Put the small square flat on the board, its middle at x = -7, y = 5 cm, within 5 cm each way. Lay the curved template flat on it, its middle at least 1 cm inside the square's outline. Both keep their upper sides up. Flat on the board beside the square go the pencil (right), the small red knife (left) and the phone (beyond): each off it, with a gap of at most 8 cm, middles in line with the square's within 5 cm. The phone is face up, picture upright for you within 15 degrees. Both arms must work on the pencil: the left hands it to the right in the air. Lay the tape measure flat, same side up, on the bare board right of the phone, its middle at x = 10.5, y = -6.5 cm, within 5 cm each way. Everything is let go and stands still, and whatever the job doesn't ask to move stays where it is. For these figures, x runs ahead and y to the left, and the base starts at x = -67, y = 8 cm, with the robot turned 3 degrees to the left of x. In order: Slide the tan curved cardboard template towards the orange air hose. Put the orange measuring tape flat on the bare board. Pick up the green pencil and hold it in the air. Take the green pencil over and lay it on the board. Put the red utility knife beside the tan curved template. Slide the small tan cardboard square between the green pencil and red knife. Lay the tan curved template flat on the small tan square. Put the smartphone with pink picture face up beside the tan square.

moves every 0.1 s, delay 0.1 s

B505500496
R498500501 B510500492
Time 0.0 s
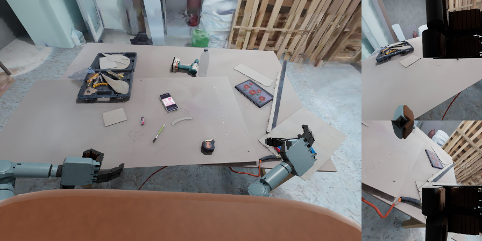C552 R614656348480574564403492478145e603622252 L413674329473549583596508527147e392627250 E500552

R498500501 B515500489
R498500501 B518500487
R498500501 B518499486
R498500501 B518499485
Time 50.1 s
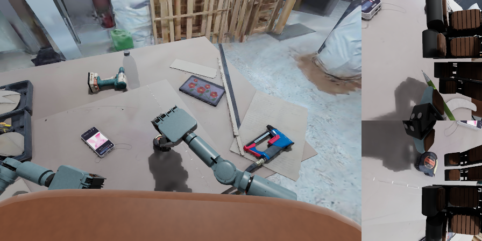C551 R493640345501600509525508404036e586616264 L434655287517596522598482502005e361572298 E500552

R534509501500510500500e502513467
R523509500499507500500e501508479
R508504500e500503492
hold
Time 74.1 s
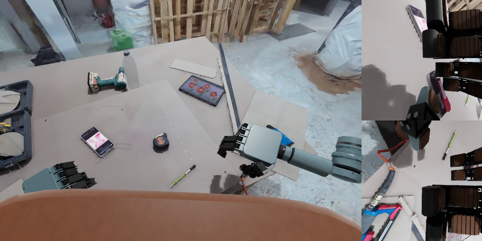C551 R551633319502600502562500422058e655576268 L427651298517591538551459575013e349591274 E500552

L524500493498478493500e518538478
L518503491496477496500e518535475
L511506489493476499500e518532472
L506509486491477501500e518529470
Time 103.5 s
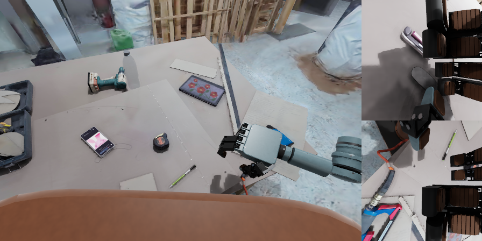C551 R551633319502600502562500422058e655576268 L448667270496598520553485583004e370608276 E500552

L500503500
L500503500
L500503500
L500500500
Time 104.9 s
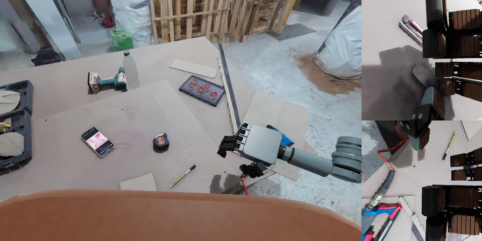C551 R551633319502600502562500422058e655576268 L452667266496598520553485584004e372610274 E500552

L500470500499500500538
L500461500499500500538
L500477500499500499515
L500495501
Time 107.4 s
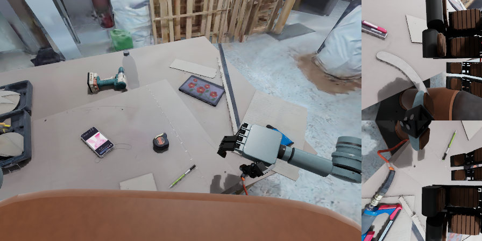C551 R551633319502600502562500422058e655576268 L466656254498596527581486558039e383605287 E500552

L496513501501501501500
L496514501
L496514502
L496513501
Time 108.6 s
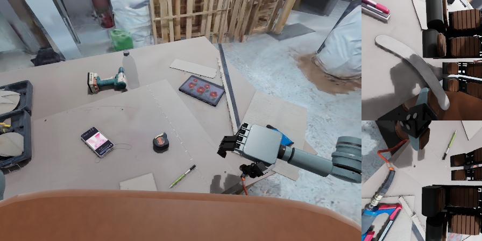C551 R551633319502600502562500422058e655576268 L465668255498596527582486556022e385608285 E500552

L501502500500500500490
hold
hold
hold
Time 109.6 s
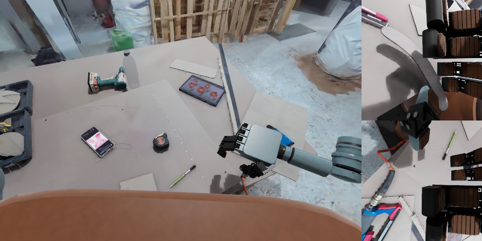C551 R551633319502600502562500422058e655576268 L465662256498596528582486556014e383604288 E500552

L500478519
L500478519
L500488512
L500498504
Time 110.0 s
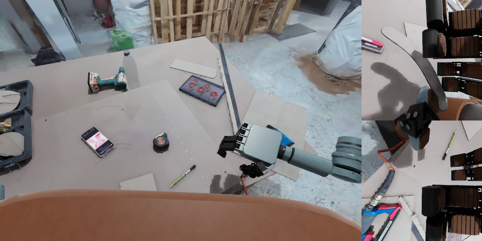C551 R551633319502600502562500422058e655576268 L465654263498596528582485556014e382598294 E500552

hold
hold
L502503505e500499501
L510508520501501499500e501494507
L517512540e502487513
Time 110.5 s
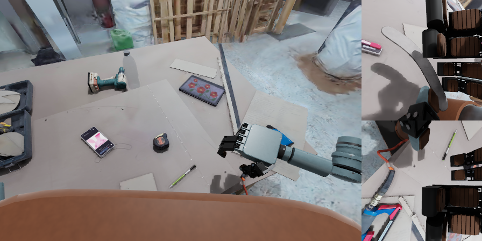C551 R551633319502600502562500422058e655576268 L467655267499596528582485555014e382595296 E500552

L519512557e502482516
L517509565e502480516
L513505559500499501500e501483513
L507502539e500489508
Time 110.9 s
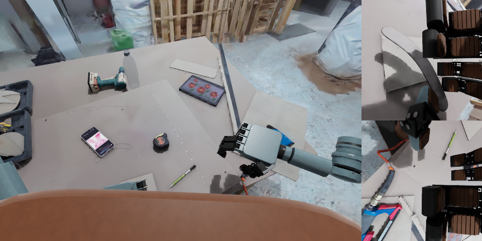C551 R551633319502600502562500422058e655576268 L475660291498596527582486555014e382589301 E500552

L502500517e500497503
L501500503
hold
hold
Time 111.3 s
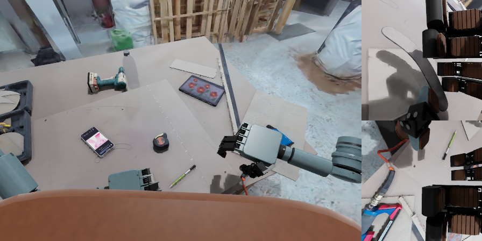C551 R551633319502600502562500422058e655576268 L475660295498596528582486556014e382587302 E500552

hold
L500507500
L500513500500499500500
L500514500
L500512500
L500509500
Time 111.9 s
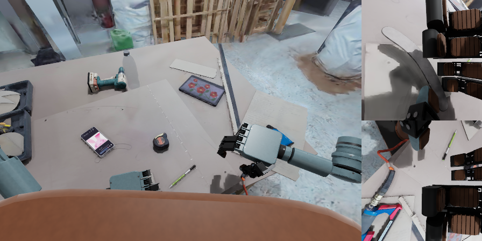C551 R551633319502600502562500422058e655576268 L475665296497596528582486556014e384590301 E500552

L500507499
L500504499500500499517
L500502500500500499517
L500501500500500500505
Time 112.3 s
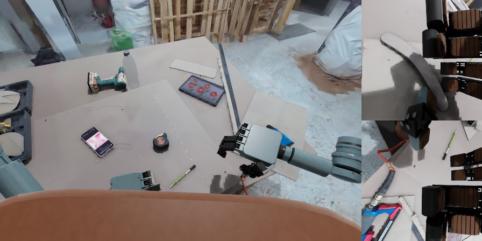C551 R551633319502600502562500422058e655576268 L475666296499596528581485556024e384591300 E500552

hold
hold
hold
L500493500500500500513
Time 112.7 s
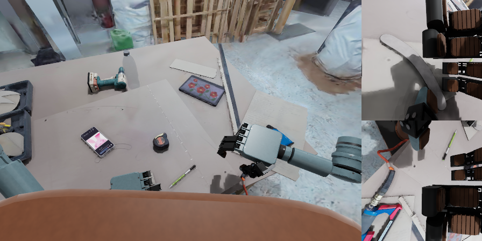C551 R551633319502600502562500422058e655576268 L475666296499596528581485556024e383590301 E500552

L500485500500500500513
L494477505500500500538
L487472511500500500533
L484470514500500500540
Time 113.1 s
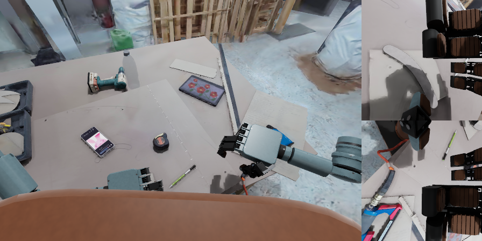C551 R551633319502600502562500422058e655576268 L473657297499596528581485556067e380584303 E500552

L485470514501500500535
L491483508501499500517
L497497503
hold
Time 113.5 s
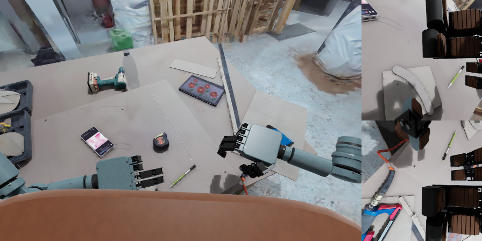C551 R551633319502600502562500422058e655576268 L469648301498596528581485556101e375576304 E500552

hold
L499501503e499500500
L494503512500499500500e495499499
L487505523499496499500e490499496
L480507533499494499500e485498494
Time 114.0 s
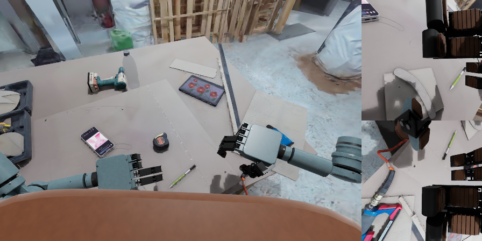C551 R551633319502600502562500422058e655576268 L467649304499596527580485558101e373575304 E500552

L471508542499494499500e482497492
L462509547499493500500e479495491
L453509549499492501500e478494489
L446508549499492502500e478493488
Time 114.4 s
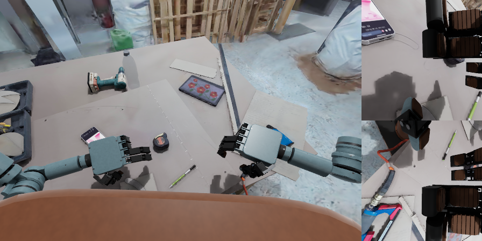C551 R551633319502600502562500422058e655576268 L452652326497597523573486567101e364573300 E500552

L439506547499491504500e477492487
L436504541498491504500e479491487
L436502536497492504500e481492487
L441500530497493504500e484493488
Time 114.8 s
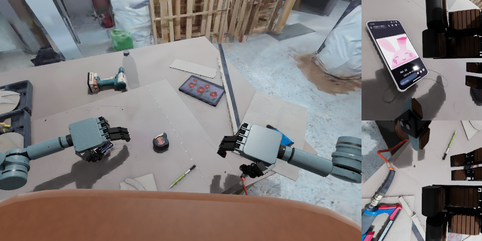C551 R551633319502600502562500422058e655576268 L426654344490598518565493576101e355569295 E500552

L448500523498493504500e487494490
L460500515499495503500e491495493
L477499507499497502500e495497496
L492500503e498499498
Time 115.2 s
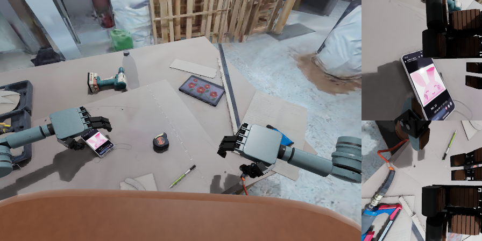C551 R551633319502600502562500422058e655576268 L408654352484598514559498581101e351567292 E500552

L498500501
hold
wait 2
L500507501
L498513501500500499500
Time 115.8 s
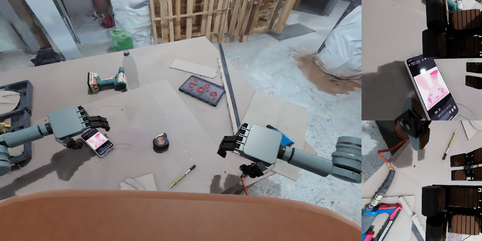C551 R551633319502600502562500422058e655576268 L408654352484598514558498581101e351568292 E500552

L498515500
L498514501
L499514500
L500514500
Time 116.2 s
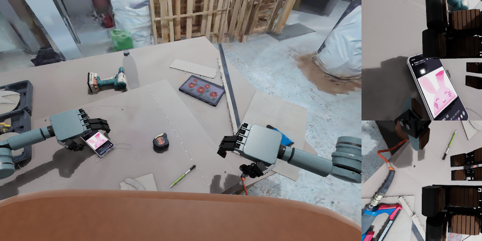C551 R551633319502600502562500422058e655576268 L407660352485598514558497581101e353572293 E500552

L500512500e510509506
L500510499e510508506
L500508499
L501504500499501500460
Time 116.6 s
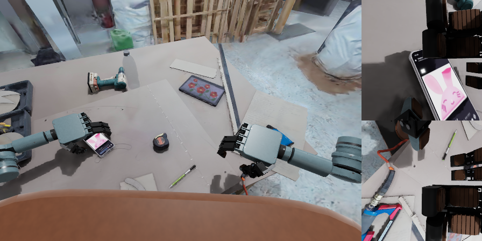C551 R551633319502600502562500422058e655576268 L407664352485598514558497581101e356576294 E500552

L500502500499501500460
L500501500500500500494
hold
hold
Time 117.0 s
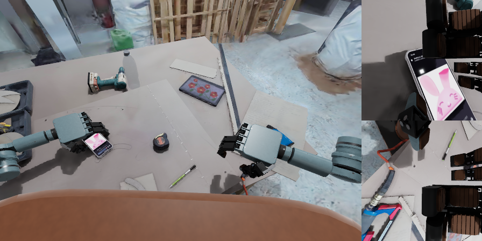C551 R551633319502600502562500422058e655576268 L407664353485598514559498581071e357576294 E500552

hold
L499496500
L500492500500500500507
L507485498
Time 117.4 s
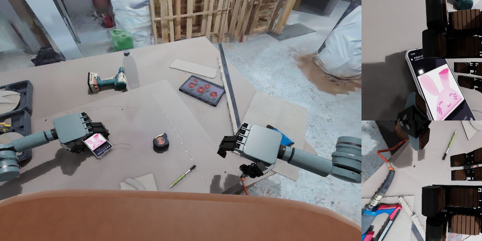C551 R551633319502600502562500422058e655576268 L407663352485598513559499581071e356574294 E500552

L515480497
L509488499
L502497500
hold
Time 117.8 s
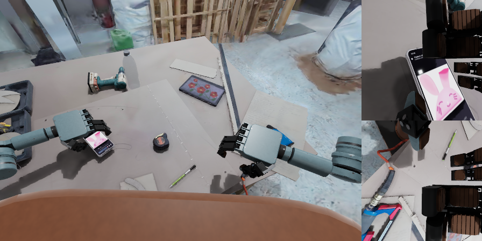C551 R551633319502600502562500422058e655576268 L411658351485598513559498581071e355570295 E500552

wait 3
L523501496500507500500e508504506
L571503486500521499500e526509519
L600501476500531500500e541512527
L579499478501525501500e535507521
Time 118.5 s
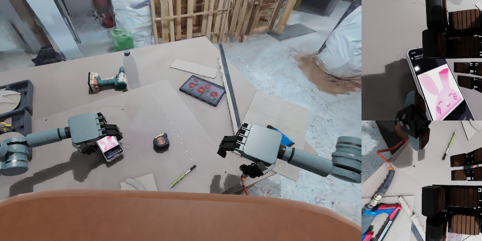C551 R551633319502600502562500422058e655576268 L436658344489598516579499561070e361571299 E500552

L533498492502510500500e516503509
L507500499
hold
hold
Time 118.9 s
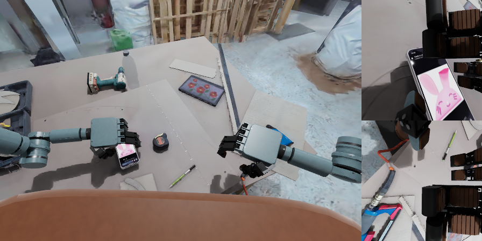C551 R551633319502600502562500422058e655576268 L445658342490598518584498554070e368573303 E500552

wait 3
L499507500
L499513500
L500515500
L501512499
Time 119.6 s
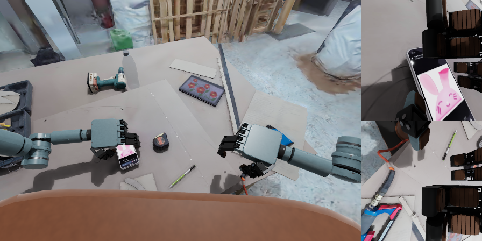C551 R551633319502600502562500422058e655576268 L444662342490598519584498554070e369575303 E500552

L500509499
L500507500
L500504500500500500538
L501501500500500500538
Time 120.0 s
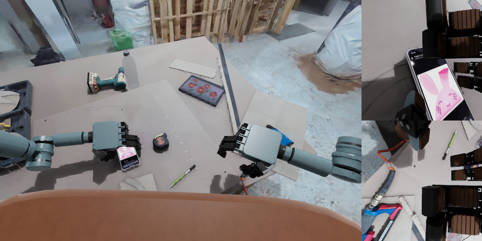C551 R551633319502600502562500422058e655576268 L444664342490598519584498554080e371578302 E500552

L500501500499500500515
hold
hold
hold
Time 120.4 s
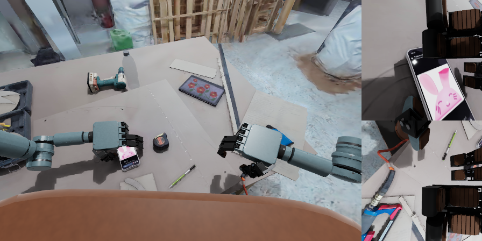C551 R551633319502600502562500422058e655576268 L444664342490598518584498554094e371577303 E500552

hold
L500490499
L500479500
L492475498
L484475496
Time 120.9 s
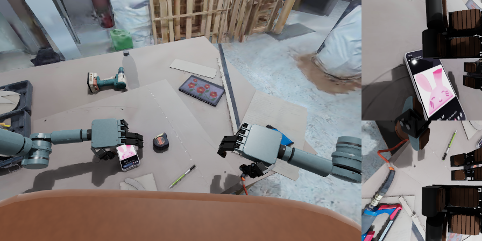C551 R551633319502600502562500422058e655576268 L443657341491598518584498554095e367572302 E500552

L481476495
L481476495
L484484496
L487491498
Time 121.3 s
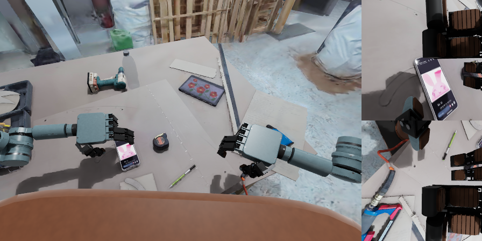C551 R551633319502600502562500422058e655576268 L436647339490598518584498554095e360563300 E500552

L488494497
L488494497
L488494497e488497490
L488494497e487498490
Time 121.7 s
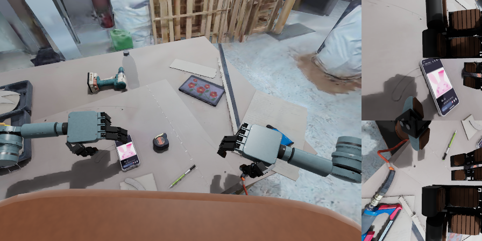C551 R551633319502600502562500422058e655576268 L431644338490598518584498554095e355559297 E500552

L490496498
L480484494
L467470489
L461465490
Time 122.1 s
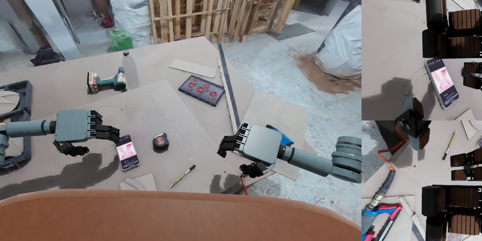C551 R551633319502600502562500422058e655576268 L422637334491598518584498554095e349554291 E500552

L462465490
L479481496e484490479
L493496501e492502490
hold
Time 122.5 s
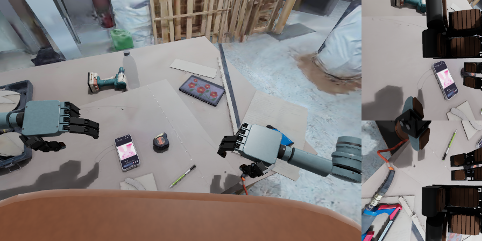C551 R551633319502600502562500422058e655576268 L412627332490598518584498554095e342547283 E500552

hold
hold
hold
hold
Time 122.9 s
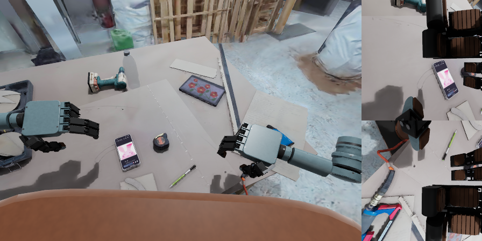C551 R551633319502600502562500422058e655576268 L412627332490598518584498554095e342547283 E500552

hold
hold
hold
hold
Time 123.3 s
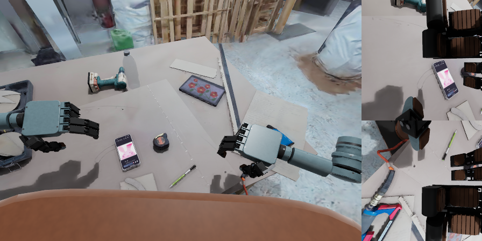C551 R551633319502600502562500422058e655576268 L412627332490598518584498554095e342547283 E500552

hold
hold
hold
hold
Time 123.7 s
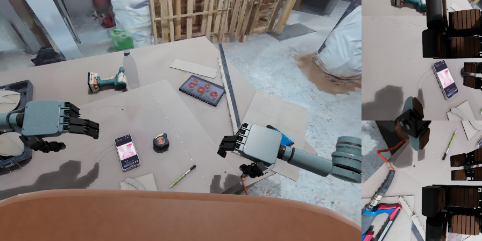C551 R551633319502600502562500422058e655576268 L412627332490598518584498554095e342547283 E500552

done
